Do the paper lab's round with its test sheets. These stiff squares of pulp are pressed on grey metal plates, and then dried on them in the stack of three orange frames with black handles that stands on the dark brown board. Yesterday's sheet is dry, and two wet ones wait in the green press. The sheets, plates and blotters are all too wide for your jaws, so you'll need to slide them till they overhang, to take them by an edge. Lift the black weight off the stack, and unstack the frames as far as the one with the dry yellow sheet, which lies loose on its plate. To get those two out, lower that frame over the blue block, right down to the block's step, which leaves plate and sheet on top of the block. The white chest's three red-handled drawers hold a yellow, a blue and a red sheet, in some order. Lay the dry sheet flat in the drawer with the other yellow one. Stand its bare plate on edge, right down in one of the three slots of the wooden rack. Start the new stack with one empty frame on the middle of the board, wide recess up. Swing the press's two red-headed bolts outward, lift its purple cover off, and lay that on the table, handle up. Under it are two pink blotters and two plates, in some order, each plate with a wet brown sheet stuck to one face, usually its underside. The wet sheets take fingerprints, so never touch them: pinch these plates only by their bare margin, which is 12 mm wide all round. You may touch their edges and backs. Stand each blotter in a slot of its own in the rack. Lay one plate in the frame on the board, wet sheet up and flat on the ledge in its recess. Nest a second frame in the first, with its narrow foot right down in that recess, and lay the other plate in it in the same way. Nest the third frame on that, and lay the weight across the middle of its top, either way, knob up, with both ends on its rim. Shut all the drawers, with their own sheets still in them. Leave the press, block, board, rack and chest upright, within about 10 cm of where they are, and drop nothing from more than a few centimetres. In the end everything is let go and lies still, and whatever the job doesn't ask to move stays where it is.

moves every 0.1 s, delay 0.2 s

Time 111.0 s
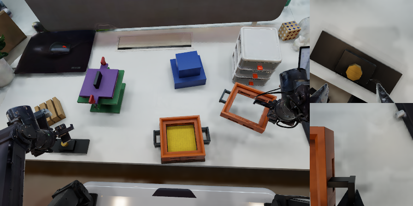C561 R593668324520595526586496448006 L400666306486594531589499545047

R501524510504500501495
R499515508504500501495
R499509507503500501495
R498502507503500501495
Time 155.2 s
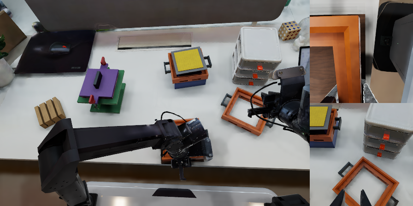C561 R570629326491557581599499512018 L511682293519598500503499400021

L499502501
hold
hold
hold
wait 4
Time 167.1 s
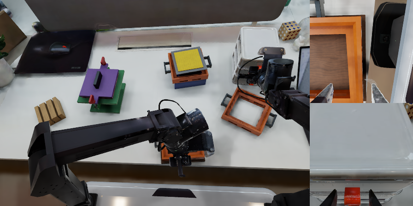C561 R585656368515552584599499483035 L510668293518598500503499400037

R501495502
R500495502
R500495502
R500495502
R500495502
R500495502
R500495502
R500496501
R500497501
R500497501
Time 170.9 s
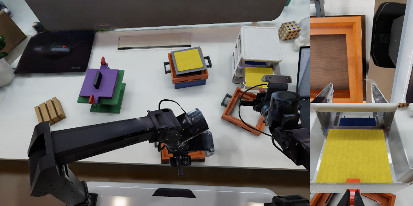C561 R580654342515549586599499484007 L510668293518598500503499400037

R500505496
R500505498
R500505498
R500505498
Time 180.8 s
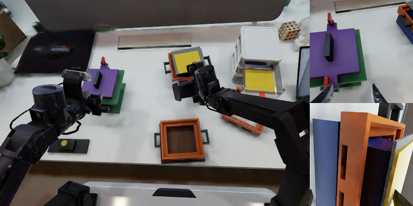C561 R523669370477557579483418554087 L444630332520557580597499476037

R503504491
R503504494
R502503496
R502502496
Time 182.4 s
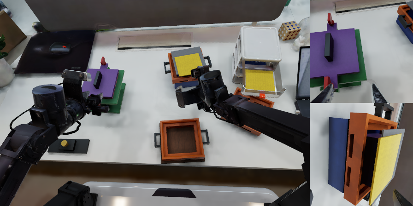C561 R526662360477558578483418555087 L444630332520557580597499476037

R503501498
R502501498
R502501498
R502501498
R503502498
R502501498
R502501499
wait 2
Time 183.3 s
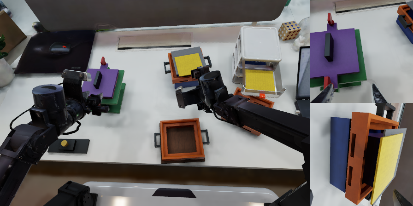C561 R526662359477558578483419555087 L444630332520557580597499476037

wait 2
R501495499501500501460
R501490500503500501460
R500478501511499504460
R499469502519499506461
R498477503528499509473
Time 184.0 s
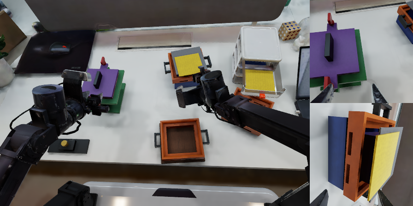C561 R526660359477556580484417553048 L444630332520557580597499476037

R496490504533499511489
R497509506527500509500
R497516507522500507500
R495507512514501505500
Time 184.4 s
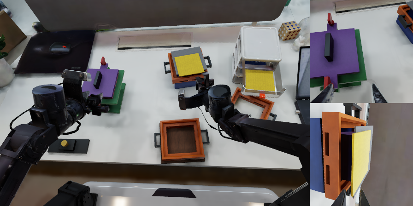C561 R526657359472528592492404526016 L444630332520557580597499476037

R495498516508500502500
R495491517504500501500
R495497514
R495503513
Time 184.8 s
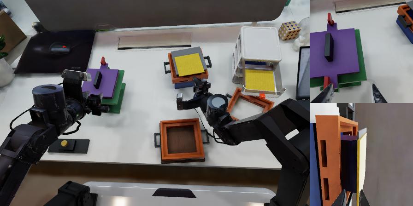C561 R524660364472512595496401511016 L444630332520557580597499476037

R494504512
R495503511
R495502509
R497503505
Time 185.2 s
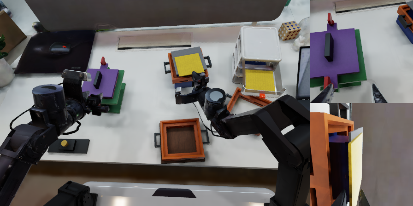C561 R523660369472511595497401511016 L444630332520557580597499476037

R498503501
R498503500
R498502500
R498502500
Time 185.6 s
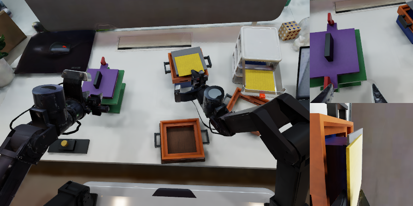C561 R523660371472512595496401511016 L444630332520557580597499476037

R498502500
R498502500
R498502500
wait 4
R500499500501500501484
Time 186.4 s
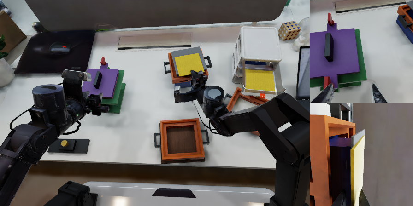C561 R523661371472512595496401511016 L444630332520557580597499476037

R500499500501500501484
R500499500500500500495
R500504500
R500504499
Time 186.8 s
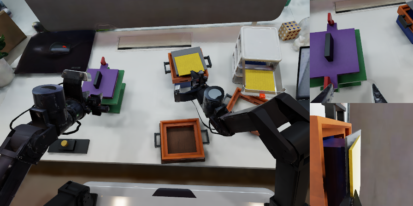C561 R522659371472510595497400509002 L444630332520557580597499476037

R501504499
R501500499
R501495499
R501485499
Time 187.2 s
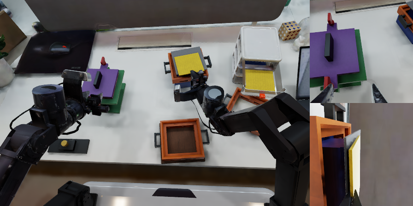C561 R522659371472510595497401509002 L444630332520557580597499476037

R501475499
R513465494497502499498
R526461489493504498498
R540460483489506498498
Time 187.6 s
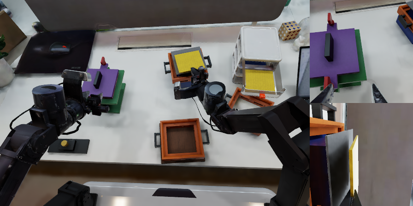C561 R523652371472512595496401511002 L444630332520557580597499476037

R548464480485507497498
R552468476482508497498
R554471475481509498498
R558480472480509498498
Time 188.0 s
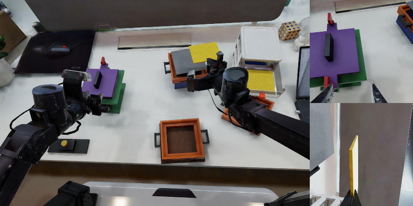C561 R537634365479522595495403522002 L444630332520557580597499476037

R561489470479510499498
R561502470478510500498
R559510470479510501498
R550515474482508503498
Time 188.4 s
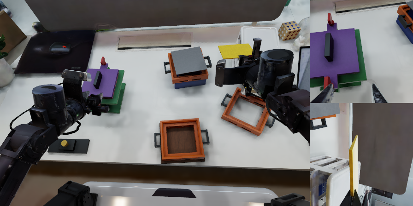C561 R559624355491542590498409542002 L444630332520557580597499476037

R543516478484507504498
R527518492490504504498
R515521502494502502498
R505518506497500501498
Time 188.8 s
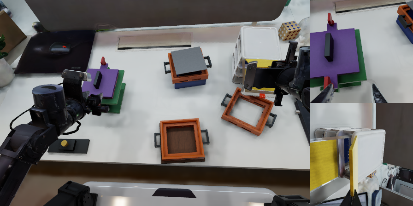C561 R578628346499559581508420559002 L444630332520557580597499476037

R502513505
R500505503
R500503501
hold
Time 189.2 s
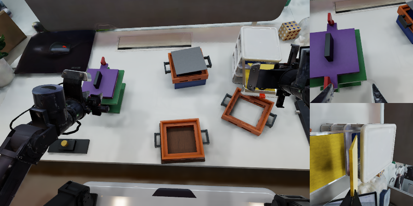C561 R580633348499562578510422562002 L444630332520557580597499476037

hold
R500502499
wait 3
R501505503
R501509507499501500498
R502513510
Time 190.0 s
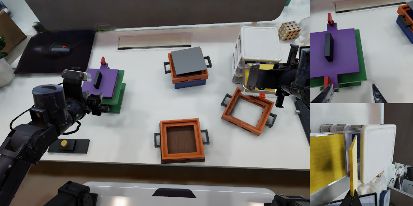C561 R580634348499562578510422562002 L444630332520557580597499476037

R503513512
R503513512
R502513512
R502510510
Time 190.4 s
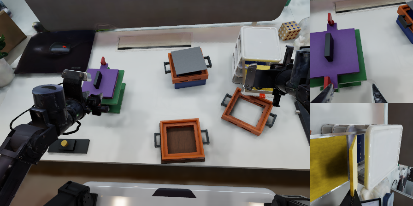C561 R581639351499563577510423563002 L444630332520557580597499476037

R502508508
R501503504
hold
hold
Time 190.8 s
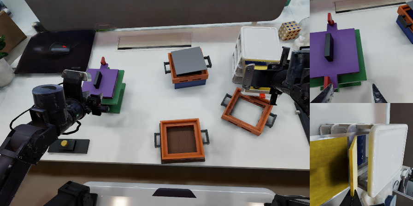C561 R582643355499563577510423563002 L444630332520557580597499476037

hold
R500503499500500500526
R500505498500500500526
R499508497499500500518
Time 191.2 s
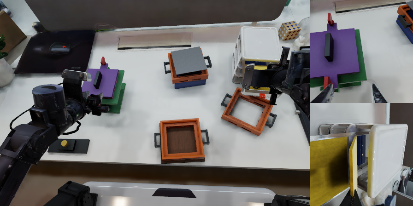C561 R582643355499563578510423563002 L444630332520557580597499476037

R499508497
R499508497
R500508497
R500506498
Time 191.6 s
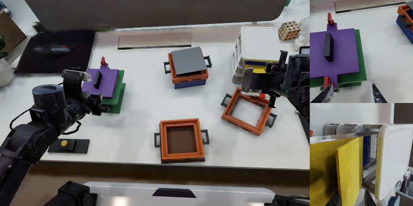C561 R581646354499564577510424564027 L444630332520557580597499476037

R499505498
R500501494
R500499490
R501496486
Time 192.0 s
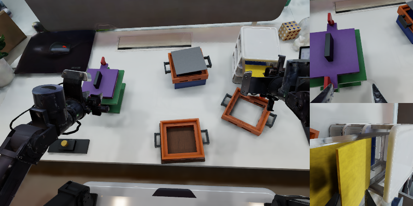C561 R581650352499564577510424564027 L444630332520557580597499476037

R502497483
R502484478500501499500
R502471475500502499500
R508481464506506495500
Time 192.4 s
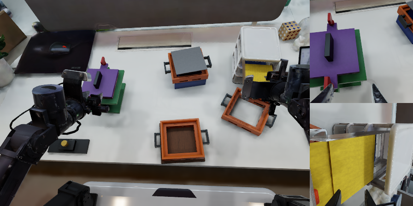C561 R581648347499563578510423563027 L444630332520557580597499476037

R513499456511511491500
R512520466508510492500
R509523484506507495500
R505518496504504499500
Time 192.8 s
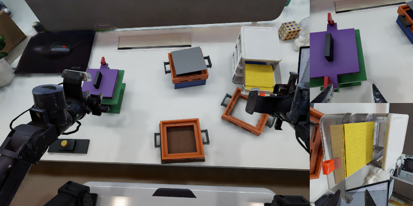C561 R582644334508556582508417556027 L444630332520557580597499476037

R503511500503503500500
R502502502502502500500
R502500501
hold
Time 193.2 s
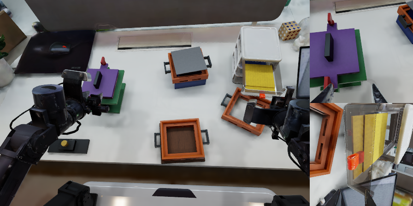C561 R584651331512553584507415553027 L444630332520557580597499476037

hold
hold
hold
hold
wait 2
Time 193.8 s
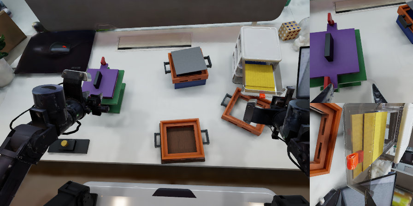C561 R584651331513553584507415552027 L444630332520557580597499476037

hold
R496502498500500500473
R492504495500500500473
R486509493500500500486
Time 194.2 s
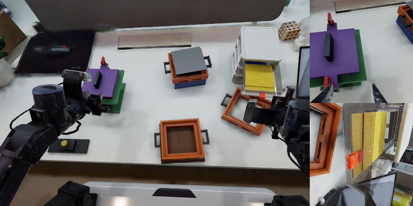C561 R584651331514553584508415552020 L444630332520557580597499476037

R483511494
R491507511
R501501528
R506496537
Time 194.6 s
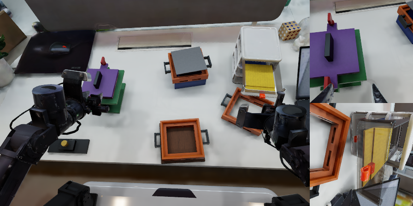C561 R578655330513553584507415553000 L444630332520557580597499476037

R503493539503499501500
R502494538502498500500
R502494537502498500500
R501494530502498500500
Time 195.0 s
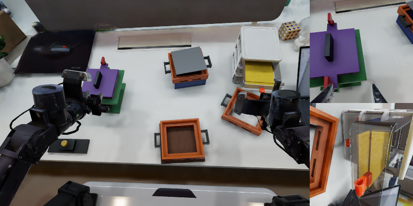C561 R581656340515554583508416553000 L444630332520557580597499476037

R501494524502498500500
R500495517
R500495513
R499496508
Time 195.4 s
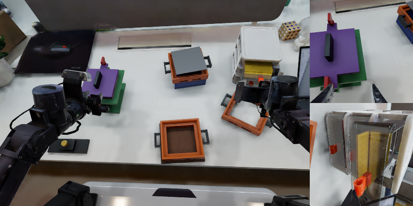C561 R582656352515554583508416553000 L444630332520557580597499476037

R499496505
R498495499
R498493494
R497490484
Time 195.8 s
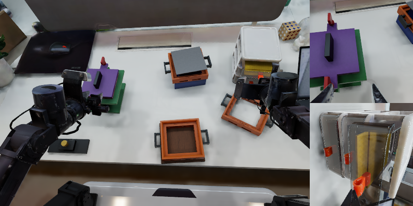C561 R583655354514553583508415553000 L444630332520557580597499476037

R496491475
R496493474
R498494476
R499497483
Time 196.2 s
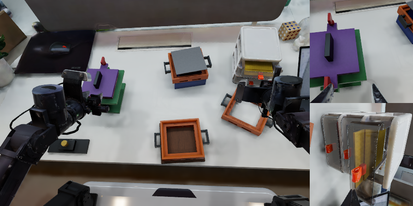C561 R581651348513551585507414551000 L444630332520557580597499476037

R500499488
R500501493
R500501496
R500502498
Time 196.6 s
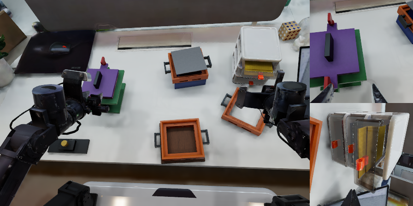C561 R580649343513552585507414551000 L444630332520557580597499476037

R501501499
hold
hold
hold
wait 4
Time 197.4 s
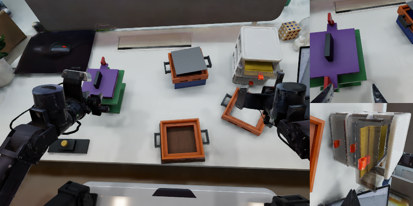C561 R580649342513552584507415552000 L444630332520557580597499476037

hold
R498497494
R497495488
R496490474500502500500
R495489463499503500500
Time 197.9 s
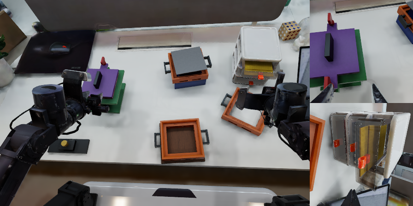C561 R580648341513552584507415552000 L444630332520557580597499476037

R496502467498503500500
R498519476498503500500
R500523488498502500500
R501515496
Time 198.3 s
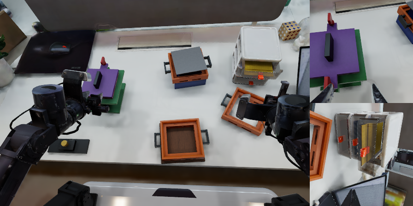C561 R577646330514551585508414551000 L444630332520557580597499476037

R501504502
R501501501
hold
hold
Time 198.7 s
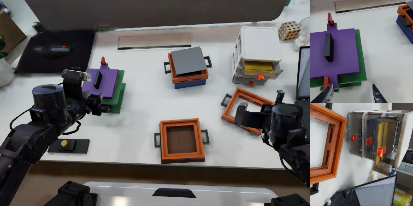C561 R577651328515553584508415552000 L444630332520557580597499476037

hold
R502502506
R505502512
R507502520
R507500525
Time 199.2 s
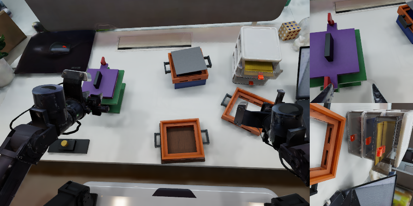C561 R577651329515552584509415552000 L444630332520557580597499476037

R507498528
R506498529
R506499529
R507499529
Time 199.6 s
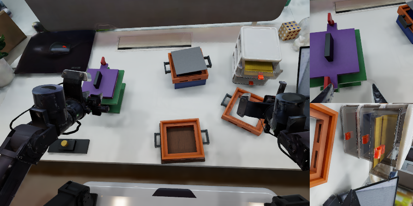C561 R582653336517553583510415552000 L444630332520557580597499476037

R508499529
R507499529
R507499530
R506499531
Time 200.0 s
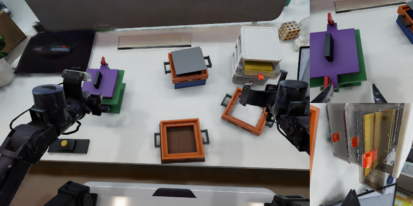C561 R586654348517553583510415552000 L444630332520557580597499476037

R505498534
R504498536
R502497531
R501496524
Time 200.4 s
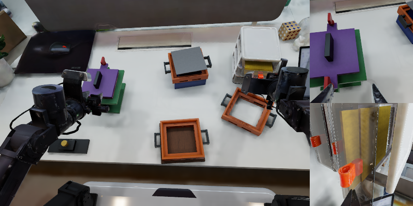C561 R590655359517553583510415552000 L444630332520557580597499476037

R500497517
R500497513
R499498508
R499498504
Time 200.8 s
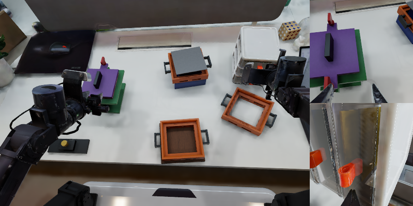C561 R591655367516553583510415552000 L444630332520557580597499476037

R498496498
R497495494
R495492484
R494491476
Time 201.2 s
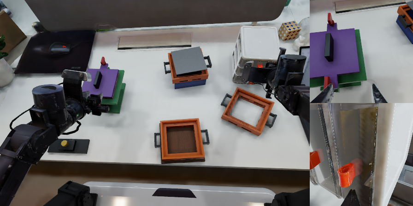C561 R592655368516553583510415552000 L444630332520557580597499476037

R495491475
R495492478
R496496484
R497498489
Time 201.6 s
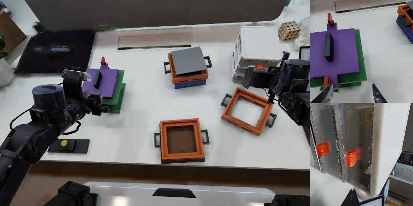C561 R590650361516552584510414551000 L444630332520557580597499476037

R499500494
R499500497
hold
hold
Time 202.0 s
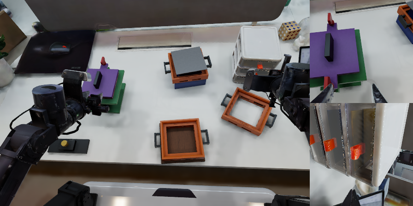C561 R589649357515552584509415551000 L444630332520557580597499476037

hold
hold
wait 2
L504502502501501503479
L508503505502503505479
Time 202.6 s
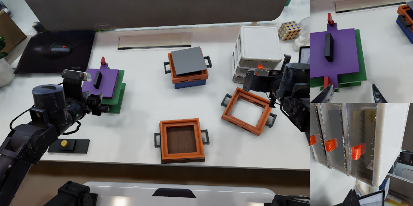C561 R589649357515552584509415552000 L444630332520557580597499476037

L519506513505506510487
L528509519507509514500
L541511528511512520500
L548512534514513524500
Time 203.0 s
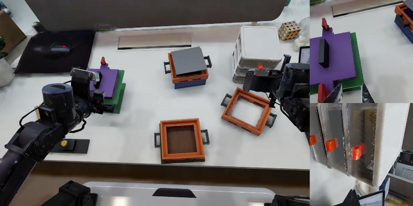C561 R589649357515552584509415552000 L449631335521556581595507471017

L554513538516513526500
L555511538517513527500
L555511535518512527500
L555510532519512528500
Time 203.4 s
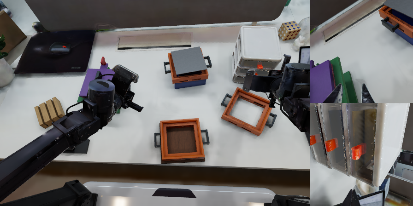C561 R589649357515552584509415552000 L466637344521550584584534459017

L554509527520511528500
L553509523519511528500
L551509518519510528500
L550510515519510529500
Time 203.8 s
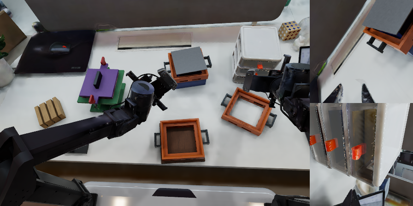C561 R589649357515552584509415552000 L491646356521536591554573458017

L546511510518509528500
L543510507517508526500
L534506505515506521500
L528505504512504518500
